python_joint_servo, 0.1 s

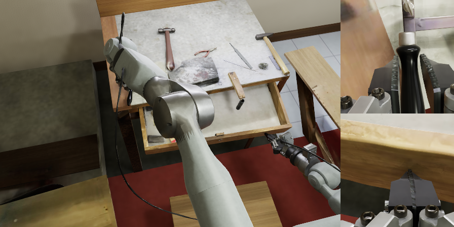R joints -79 71 21 102 16 -19 -1, 502 -180 -132, 85 20 -49, 22 -97 0, 0. L joints -40 -83 167 -32 -149 41 42, 737 352 31, 23 -1 -97, -28 -96 -6, 16. Camera 49 345 926, 52 -12 -85, -22 -98 0
right.servo_j([-1.376, 1.231, 0.367, 1.780, 0.276, -0.325, -0.015])
right.gripper.move(0.000)
left.servo_j([-0.696, -1.440, 2.906, -0.562, -2.609, 0.722, 0.725])
left.gripper.move(0.016)

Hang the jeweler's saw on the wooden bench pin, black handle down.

right.servo_j([-1.300, 1.240, 0.365, 1.733, 0.280, -0.333, -0.022])
left.servo_j([-0.788, -1.429, 2.826, -0.689, -2.555, 0.677, 0.651])
left.gripper.move(0.000)
